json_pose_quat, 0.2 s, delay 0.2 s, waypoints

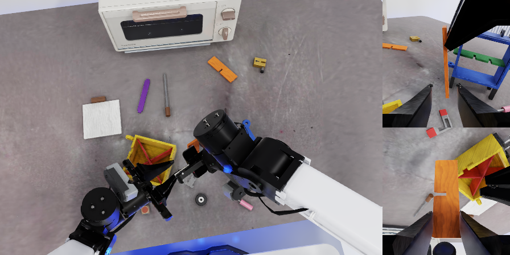R 326 -22 156, 41 36 -84, -49 86 14, 29. L 294 33 117, 50 -85 -17, -83 -52 19, 27. Camera 153 10 764, 34 -4 -94, -14 -99 0
{"right": {"position": [0.326, -0.022, 0.156], "rotation": [0.251, -0.227, 0.931, 0.134], "gripper": 0.029}, "left": {"position": [0.294, 0.033, 0.117], "rotation": [0.372, 0.697, -0.316, 0.526], "gripper": 0.027}}

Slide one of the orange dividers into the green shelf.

{"right": {"position": [0.326, -0.018, 0.164], "rotation": [0.258, -0.231, 0.926, 0.149], "gripper": 0.017}, "left": {"position": [0.295, 0.032, 0.117], "rotation": [0.372, 0.696, -0.318, 0.526]}}
